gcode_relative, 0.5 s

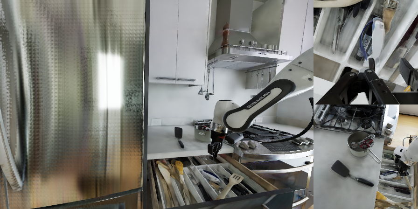R 398 186 20, 10 4 -99, -28 96 1, 41. Camera -57 720 380, 94 -34 -9, -33 -94 3

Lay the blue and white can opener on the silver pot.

G91 G1 X-2.2 Y-0.4 Z-22.1 A-0.1 B0.1 C0.6 S40.8
